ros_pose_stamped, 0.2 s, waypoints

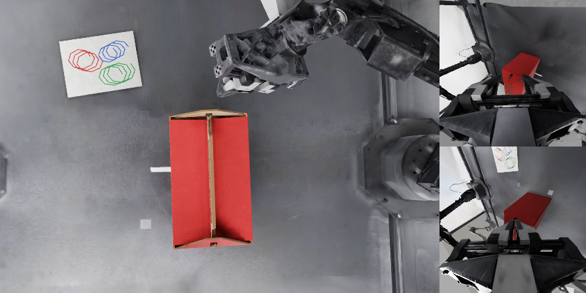R 122 -60 240, -28 58 -77, 2 -80 -60, 0. L -191 1 268, 29 -57 -77, -2 80 -59, 55. Camera 1 -9 867, 6 -7 -100, -2 -100 7
right_pose: {position: {x: 0.1216, y: -0.0600, z: 0.2398}, orientation: {x: -0.938, y: -0.055, z: 0.132, w: 0.315}}
right_gripper: {position: 0.0000}
left_pose: {position: {x: -0.1912, y: 0.0010, z: 0.2678}, orientation: {x: -0.055, y: 0.940, z: -0.309, w: 0.135}}
left_gripper: {position: 0.0552}

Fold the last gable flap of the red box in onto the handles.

right_pose: {position: {x: 0.1181, y: -0.0600, z: 0.2362}, orientation: {x: -0.939, y: -0.056, z: 0.131, w: 0.313}}
left_pose: {position: {x: -0.1915, y: 0.0018, z: 0.2679}, orientation: {x: -0.060, y: 0.939, z: -0.311, w: 0.135}}
left_gripper: {position: 0.0560}
